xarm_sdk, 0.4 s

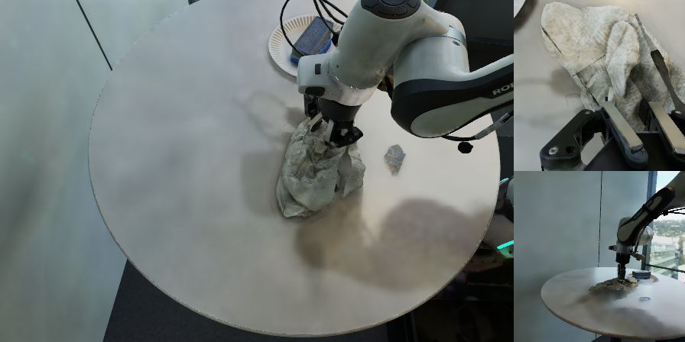R 454 -76 39, 10 -3 -99, -71 70 -9, 37. Camera 557 347 697, 4 -45 -89, -100 -8 0
arm.set_servo_cartesian([453.8, -76.0, 38.6, -174.8, 2.9, -134.5])
arm.set_gripper_position(358)

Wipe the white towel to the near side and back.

arm.set_servo_cartesian([581.0, -45.2, 42.6, -175.3, 3.5, -134.2])
arm.set_gripper_position(2)
